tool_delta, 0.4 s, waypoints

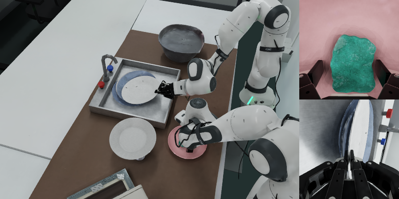R 43 1100 954, -76 56 33, -53 -83 18, 7. L 196 1185 668, -1 100 0, 2 0 100, 82. Camera 1192, 0 77 63, 100 0 0

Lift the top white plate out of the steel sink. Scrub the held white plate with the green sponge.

R496519484495499501494 L501504505500499500499
